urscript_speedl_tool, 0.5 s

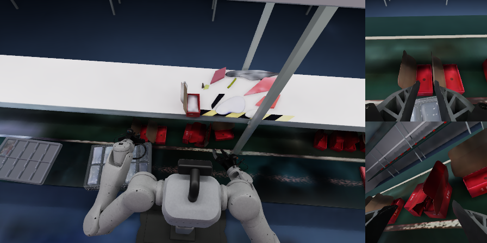R 253 1141 521, -40 26 88, 79 58 19, 82. L -256 1034 573, 6 63 78, 100 0 -8, 25. Camera 1321, 2 84 54, 100 -2 0

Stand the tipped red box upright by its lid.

speedl(in_tool([-0.009, -0.003, 0.010, -0.01, 0.01, 0.06]), a=5) # right
rq_move(0) # right
speedl(in_tool([0.000, 0.000, 0.000, 0.00, 0.00, 0.00]), a=5) # left
rq_move(174) # left
